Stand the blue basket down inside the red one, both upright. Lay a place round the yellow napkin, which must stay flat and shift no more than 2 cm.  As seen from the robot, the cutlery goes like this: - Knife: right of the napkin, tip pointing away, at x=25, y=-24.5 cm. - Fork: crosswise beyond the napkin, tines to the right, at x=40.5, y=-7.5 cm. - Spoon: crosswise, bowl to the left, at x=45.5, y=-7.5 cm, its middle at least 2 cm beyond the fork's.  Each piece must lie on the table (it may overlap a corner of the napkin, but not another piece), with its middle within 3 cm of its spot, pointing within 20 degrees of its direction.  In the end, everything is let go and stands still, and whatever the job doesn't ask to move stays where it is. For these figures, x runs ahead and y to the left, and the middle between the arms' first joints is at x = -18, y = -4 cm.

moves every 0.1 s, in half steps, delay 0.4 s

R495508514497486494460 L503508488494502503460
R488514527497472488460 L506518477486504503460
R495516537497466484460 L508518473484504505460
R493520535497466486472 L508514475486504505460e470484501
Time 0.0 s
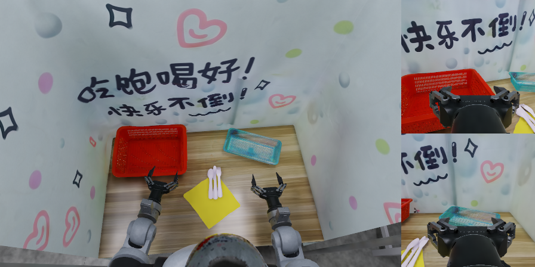C562 R568771346492527596600502508102e585746185 L462771352521528594598498479102e422743192

R495518537497466484484 L508514475486504505463e466484503
R495520535495466484493 L510516475486506503475
R493520535497466486500 L508512477488504503490
R493524535497468486500 L506512479488504503500
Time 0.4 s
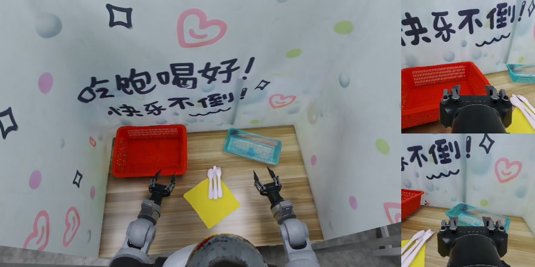C562 R564774351475530592596495528057e595747192 L463775347522537590597499477055e420741191

R493526535495468484500 L506510481490504503500
R493522535497466484500 L506510481490504503500
R493522535497466486500 L505512484490502503500e469488511
R495526533495466486500 L505508486492502503500e465488515
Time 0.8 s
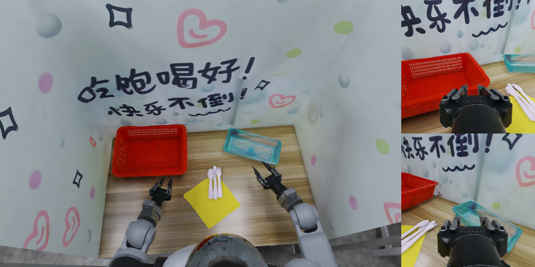C562 R562778358454537581584487553046e612747209 L465779342524547585596499474025e415739192

R495524533495466484500 L507508485492504503500
R495524535497468484500 L507506487494502501500
R498514522499482492500 L503502494
R500516518497484492500 L502502496498502500500e469488515
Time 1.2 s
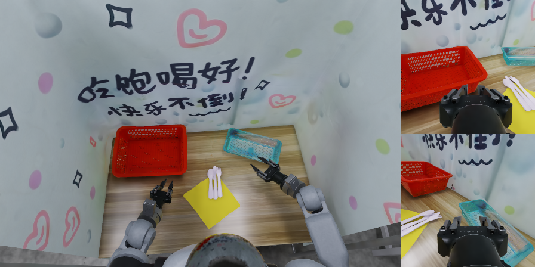C562 R558783364439545566566482573046e621745226 L465782339524553581596500472025e412737193

R493520515495478490500 L502504496e462486520
R498512524497480492500 L502502496498500502500
R499506516500490496500 L504502496
R497510510500492496500 L504498498e473490515
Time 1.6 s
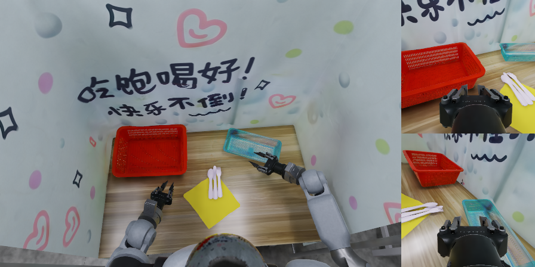C562 R557786368433550555552479583046e624744239 L466782337524555580596500471025e409737194

R493512507498488496500 Le466484519
R495510511498486496500
R497510512499488494500
R497510512499488494500 Le470486519
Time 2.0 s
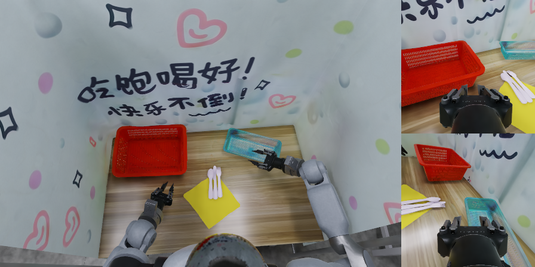C562 R557789371430555545540478589046e624743249 L466783337524557579596500471025e405735197

R495508509498490498500 Le460480526
R499504506
hold
hold
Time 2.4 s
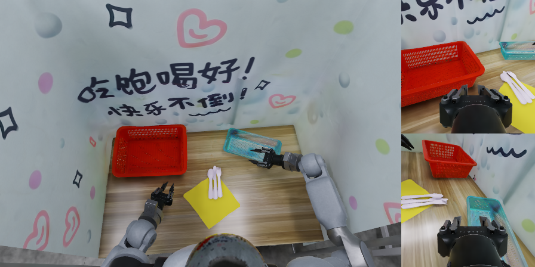C562 R556790372428557539532477592046e623742254 L466783337524556579596500471025e402733198

hold
hold
hold
hold
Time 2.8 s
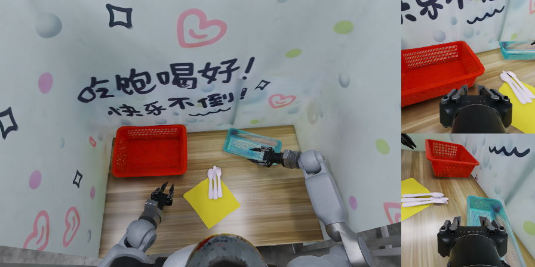C562 R556791373427558537529478593046e623742258 L466783336524557579596500471025e398732200

hold
hold
R502518502
R504532504
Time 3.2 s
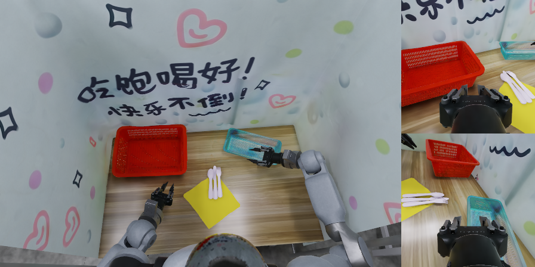C562 R556791373427558536529478593046e622742258 L466783336524557579596500471025e397731201

R507536505500500498500
R507528505
R505522506
R504518504500498500500
R504516504
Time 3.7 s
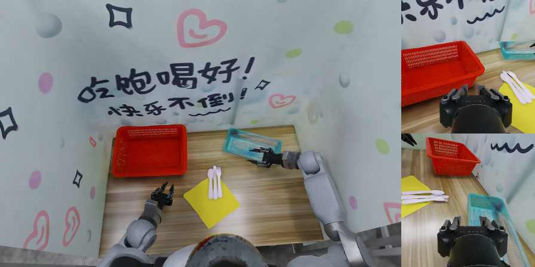C562 R556796373427558536528478593046e621743258 L466783336524557579596500471025e397731201

R504516504
R504516502
R502514502
R502508504
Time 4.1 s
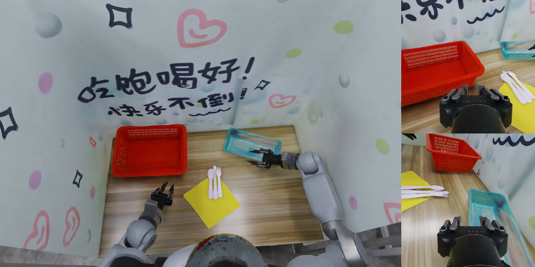C562 R557799374427558535527477593046e620744260 L466783336524557579596500471025e397731201

R502504502
hold
hold
R502500502500500500460
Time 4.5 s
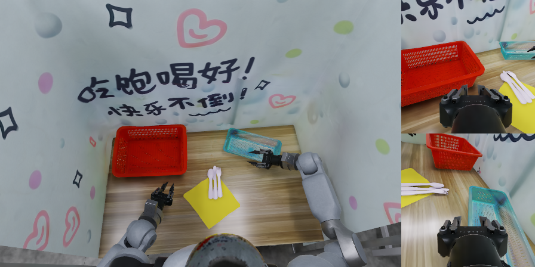C562 R557802374427558535527478594046e619744260 L466783336524557579596500471025e397731201

R502500502500500500460
R500500502500500500466
R498500500500500500485
R498500500500500500490
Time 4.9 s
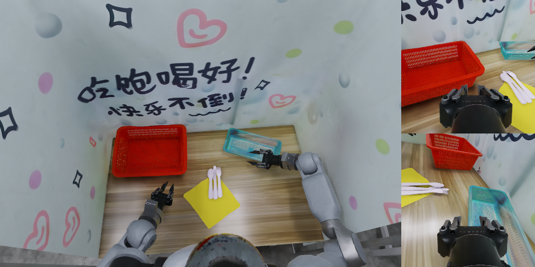C562 R557802375427558535527478594035e619744260 L466783336524557579596500471025e397731201

R500500500500500500490
R500500500500500500490
R487454495
R473408488
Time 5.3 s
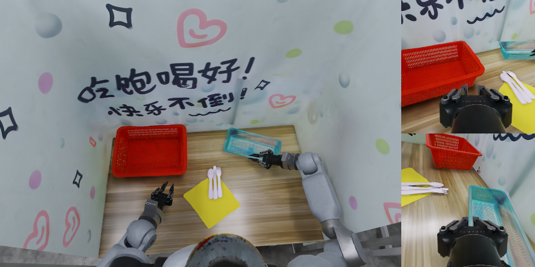C562 R557802375427558535527478594011e620744260 L466783336524557579596500471025e397731201

R479424494
R494470499
hold
R504502498
R504502498
hold
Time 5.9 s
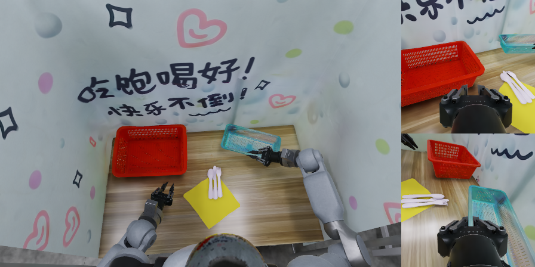C562 R554790374427558535527477594011e622742259 L466783336524557579596500471025e397731201

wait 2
R459476494500494500490
R420452487498488500490
R394432488500482502490
R395432490502482502490
R409448492502486502490
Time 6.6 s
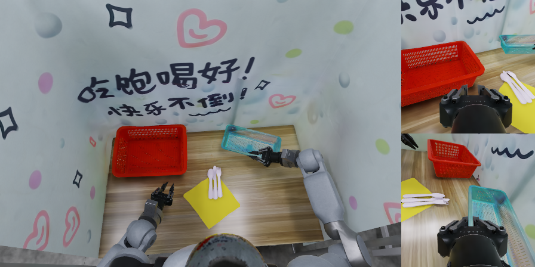C562 R553790373427559535527478594011e621742260 L466783336524557579596500471025e397731201

R419460491502488500490
R427466493500488500490
R449474497500492502490
R450480501502496500490
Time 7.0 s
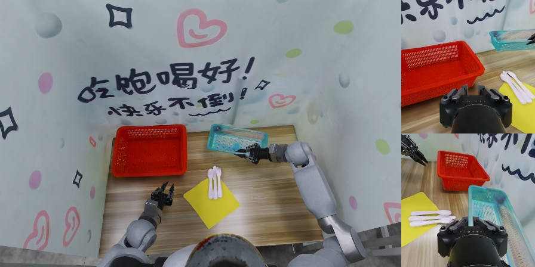C562 R535780370423559526517479596011e618743266 L466783336524557579596500471025e397731201

R440484498502496500490
R419474493502492502490
R450484499e486496525
R448486501
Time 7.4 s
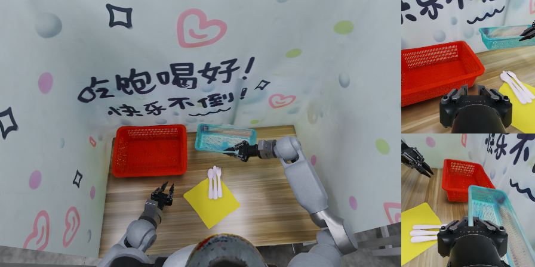C562 R523774369422559522512480597011e614744271 L466783336524557579596500471025e397731201

R438492502500498500490
R419488495
R448490499
R450494499502496500490
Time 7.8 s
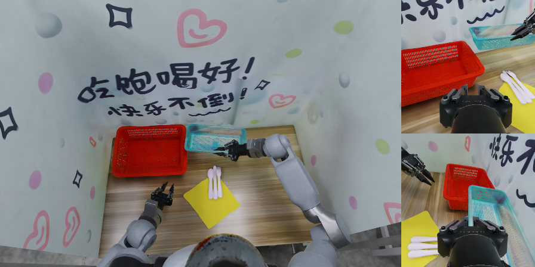C562 R512772368421559519509480598011e610745276 L466783336524557579596500471025e397731201

R436496502
R420496499
R448496499
R450496501502496500490
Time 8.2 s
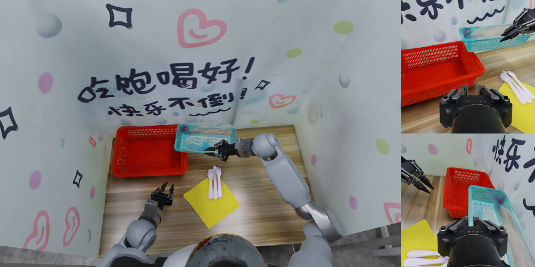C562 R500771368421559518508480598011e605746280 L466783336524557579596500471025e397731201

R438498504
R420496499500496502490
R446496499
R450498503
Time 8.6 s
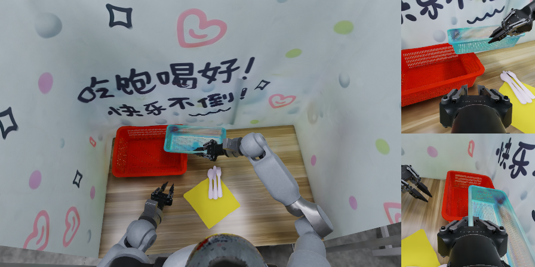C562 R489771367421559517506480598011e598747284 L466783336524557579596500471025e397731201

R438498506502498500490
R419496497
R448496499e478486526
R452498500500498500490e482482528
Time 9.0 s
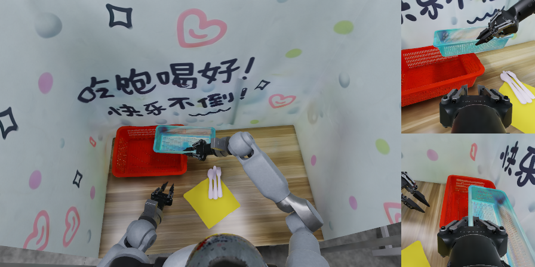C562 R476771368421559516505480598011e590748289 L466783336524557579596500471025e397731201

R442500505
R424496501500496500490
R445496497
R450498503
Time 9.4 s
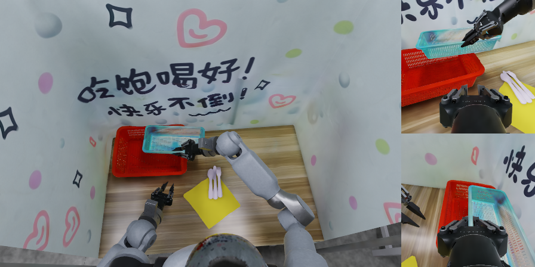C562 R465770367420558515503480598011e584747292 L466783336524557579596500471025e397731201

R438500504502498500490e469476531
R421496497e461470538
R452498500
R460522500
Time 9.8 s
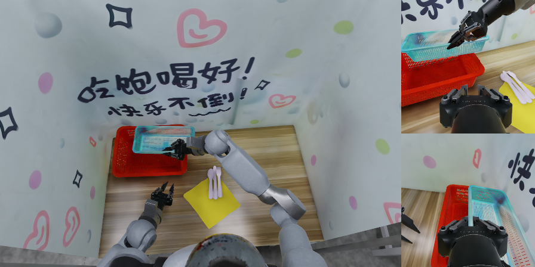C562 R454770367420558513502480598011e576745297 L466783336524557579596500471025e397731201

R456544502500498498490
R451550496e469486515
R474556498e489490511
R496568504
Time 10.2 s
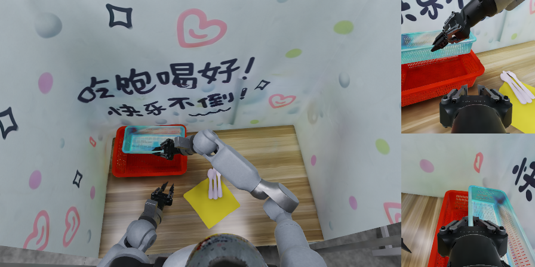C562 R442770367420558513501479598011e570742302 L466783336524557579596500471025e397731201

R502572502
R498552498
R496540498
R496534500
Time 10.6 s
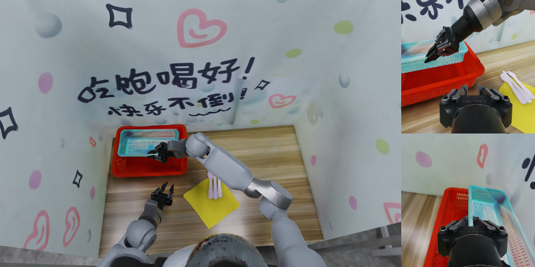C562 R436782367420558512499479598011e566741303 L466783336524557579596500471025e397731201

R500536502
R498528500
R498520502
R498514502
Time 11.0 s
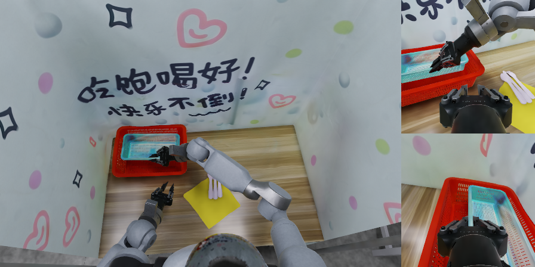C562 R436791367420559512499480598011e565741302 L466783336524557579596500471025e397731201

R498512502
R496512502
R496512502
R498514502
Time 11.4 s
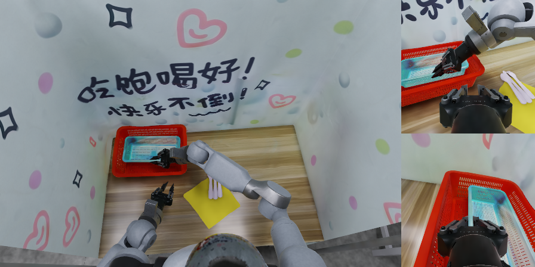C562 R436797367420559511499480598011e566740303 L466783336524557579596500471025e397731201

R498508502
hold
hold
hold
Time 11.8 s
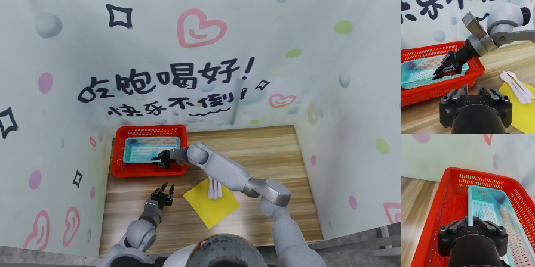C562 R436800367420559512500480598011e566739305 L466783336524557579596500471025e397731201

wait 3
R500500500500500500518
R500500500500500500518
R500498500500500502515
R500498500500500502505
hold
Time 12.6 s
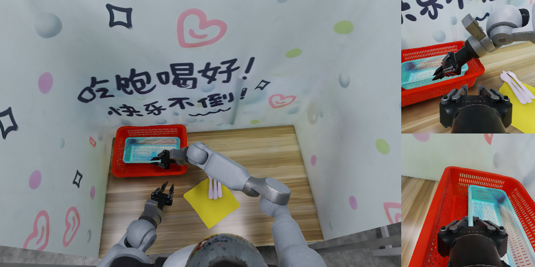C562 R435801367420559512499480598012e566738306 L466783336524557579596500471025e397731201

hold
hold
R508452499
R516404501
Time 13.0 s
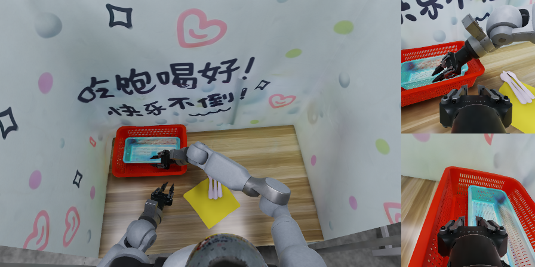C562 R435801367420559512499480598027e567737306 L466783336524557579596500471025e397731201

R522376502
R528378499
R547426492496514498500
R561464488488530497500
R564494476486532499500e567520464
R566500476486530499500e563516464
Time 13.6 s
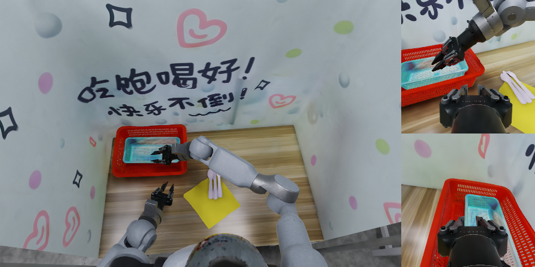C562 R441782367420559512500480598027e575735306 L466783336524557579596500471025e397731201

R547502484492518499500
R545500484492520499500
R559502485488528497500
R551504487493518495500
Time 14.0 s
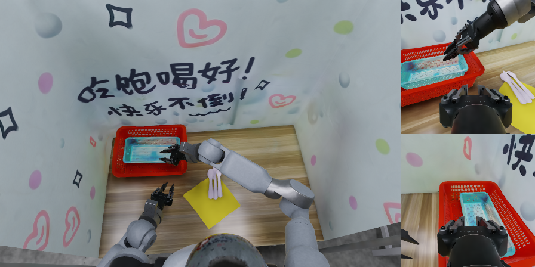C562 R452778366425562523520488597027e586736303 L466783336524557579596500471025e397731201

R551508485494518497500
R561510482488528497500
R547508486492520497500e539462504
R543506482492518497500e532478495
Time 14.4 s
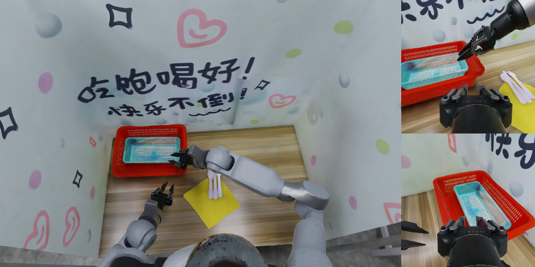C562 R463779364430564531537496593027e597732301 L466783336524557579596500471025e397731201

R556514481488528497500
R541514482492518497500
R536514477490520497500e519494488
R550518477488530497500e523496486
